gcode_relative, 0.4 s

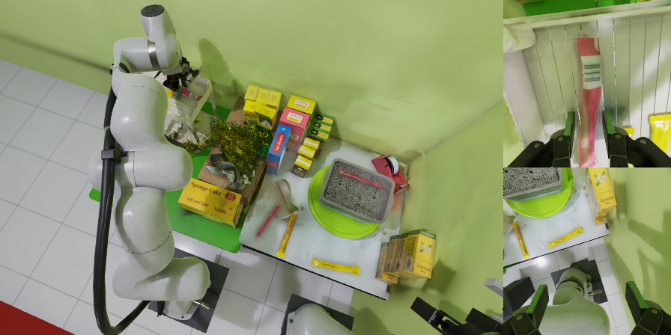R 149 -369 506, 25 -7 -97, -26 -96 0, 91. L 655 524 241, -1 0 -100, -99 17 1, 36. Camera 107 26 1134, 33 12 -93, 34 -94 0

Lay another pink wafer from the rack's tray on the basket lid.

T2 G91 G1 X0.0 Y-0.5 Z0.1 A0.0 B0.0 C0.0 S36.2
